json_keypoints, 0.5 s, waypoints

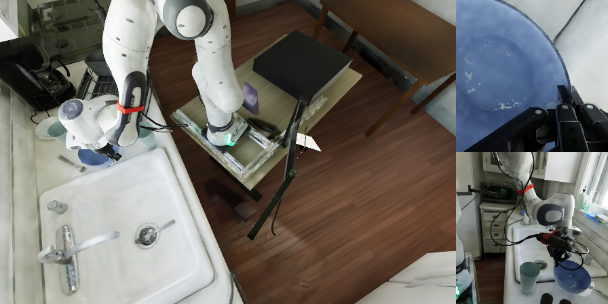R 453 -176 94, 4 -14 -99, -25 96 -14, 4. Camera 408 464 904, -34 -34 -87, -71 71 0
{"arm": {"points": [448.8, -159.8, 212.3, 456.3, -187.9, 95.3, 450.2, -164.8, 91.8]}}

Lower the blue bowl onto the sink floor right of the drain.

{"arm": {"points": [531.9, 16.9, 214.9, 537.7, -13.1, 98.4, 532.7, 6.2, 94.9]}}
